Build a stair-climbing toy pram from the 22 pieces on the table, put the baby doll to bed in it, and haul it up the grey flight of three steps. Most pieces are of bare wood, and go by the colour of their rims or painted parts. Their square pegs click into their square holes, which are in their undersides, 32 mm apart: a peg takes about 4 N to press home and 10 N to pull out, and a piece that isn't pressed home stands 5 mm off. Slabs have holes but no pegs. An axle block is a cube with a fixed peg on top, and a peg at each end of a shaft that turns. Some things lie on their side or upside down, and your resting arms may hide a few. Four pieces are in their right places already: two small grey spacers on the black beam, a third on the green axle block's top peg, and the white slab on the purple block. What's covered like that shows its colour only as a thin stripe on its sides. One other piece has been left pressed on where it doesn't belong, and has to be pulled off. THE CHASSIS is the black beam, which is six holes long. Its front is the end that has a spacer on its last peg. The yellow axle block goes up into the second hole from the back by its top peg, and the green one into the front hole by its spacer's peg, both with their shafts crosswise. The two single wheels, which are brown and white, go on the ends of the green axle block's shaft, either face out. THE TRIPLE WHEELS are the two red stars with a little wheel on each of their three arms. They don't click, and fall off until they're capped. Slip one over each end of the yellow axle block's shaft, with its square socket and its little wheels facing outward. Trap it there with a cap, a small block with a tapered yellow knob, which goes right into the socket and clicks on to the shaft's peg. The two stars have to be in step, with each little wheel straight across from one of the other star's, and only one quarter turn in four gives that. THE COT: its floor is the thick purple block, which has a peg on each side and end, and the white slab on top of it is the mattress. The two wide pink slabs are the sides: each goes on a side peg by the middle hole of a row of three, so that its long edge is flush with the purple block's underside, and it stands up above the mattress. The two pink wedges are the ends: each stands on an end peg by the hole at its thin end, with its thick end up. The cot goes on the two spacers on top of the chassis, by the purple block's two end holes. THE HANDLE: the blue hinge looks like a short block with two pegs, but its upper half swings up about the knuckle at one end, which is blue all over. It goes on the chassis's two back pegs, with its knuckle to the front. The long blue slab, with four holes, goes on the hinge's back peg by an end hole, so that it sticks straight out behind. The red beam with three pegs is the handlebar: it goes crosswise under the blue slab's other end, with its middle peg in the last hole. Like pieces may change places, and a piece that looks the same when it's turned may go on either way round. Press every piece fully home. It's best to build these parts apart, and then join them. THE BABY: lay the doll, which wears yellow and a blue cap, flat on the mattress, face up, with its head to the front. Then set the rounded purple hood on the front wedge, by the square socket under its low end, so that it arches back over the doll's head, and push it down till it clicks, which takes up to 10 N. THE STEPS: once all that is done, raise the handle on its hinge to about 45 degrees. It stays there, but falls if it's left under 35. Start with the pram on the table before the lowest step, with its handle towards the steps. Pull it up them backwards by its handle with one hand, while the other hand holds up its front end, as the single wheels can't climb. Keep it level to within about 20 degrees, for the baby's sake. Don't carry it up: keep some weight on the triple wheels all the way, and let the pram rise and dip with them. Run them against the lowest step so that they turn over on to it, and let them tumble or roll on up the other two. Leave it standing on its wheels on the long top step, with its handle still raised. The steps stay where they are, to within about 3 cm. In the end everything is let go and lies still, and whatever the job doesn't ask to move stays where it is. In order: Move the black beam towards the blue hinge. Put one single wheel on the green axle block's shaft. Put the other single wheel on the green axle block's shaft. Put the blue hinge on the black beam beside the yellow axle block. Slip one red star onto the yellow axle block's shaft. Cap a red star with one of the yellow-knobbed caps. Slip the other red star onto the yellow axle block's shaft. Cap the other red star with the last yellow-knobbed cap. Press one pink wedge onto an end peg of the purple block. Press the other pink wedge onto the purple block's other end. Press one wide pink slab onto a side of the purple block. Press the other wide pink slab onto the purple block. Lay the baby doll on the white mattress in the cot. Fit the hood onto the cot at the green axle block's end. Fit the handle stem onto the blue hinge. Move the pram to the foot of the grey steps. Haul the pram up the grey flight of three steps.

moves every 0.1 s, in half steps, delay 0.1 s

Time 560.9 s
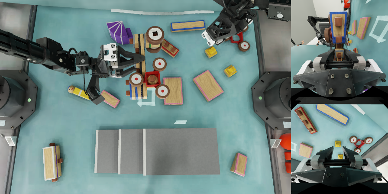C578 R562652328498600500585502553035 L502637306600502505498600501031

R513518490496500494500
R511518489496500494500
R511518489496502494500
R513518490496500494500
R513518490496500494500
R513518490496500494500
R511518489496500494500
R511518489496500494500
R511518489496500494500
R513518490496500494500
R511516489496500494500
R513518490496500494500
R511516489496500494500
R512528483494500493500
R510538476492500492500
R512546472492500492500
R512548472493500491500
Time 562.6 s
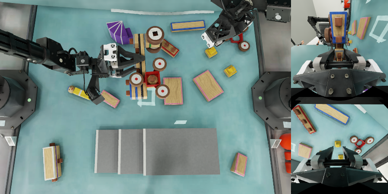C578 R562654328499600499585502553035 L502637306600502505498600501031

R514548473493500491500
R514548473493500491500
R513546479494500493500
R514546482494500493500
R514546482494500493500
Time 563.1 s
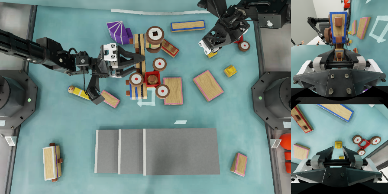C578 R562661325500600497585501552035 L502637306600502505498600501031

R513544484496500494500
R512532492498500495500
R508516497500498496500
R510512496
R510512491
